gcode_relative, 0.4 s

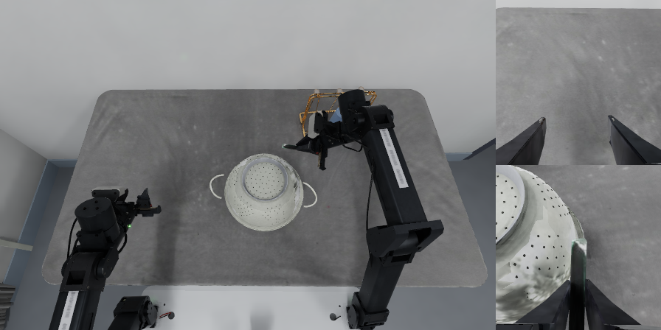R 439 -139 221, 14 66 -74, 98 -18 3, 11. L 297 306 223, 82 2 -57, 2 -100 0, 49. Camera 65 6 870, 44 1 -90, 0 -100 -1

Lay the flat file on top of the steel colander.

T1 G91 G1 X-38.1 Y43.6 Z24.4 A-1.1 B-0.3 C1.5 S0.0
T2 G91 G1 X0.0 Y0.0 Z0.0 A0.0 B0.0 C0.0 S49.8
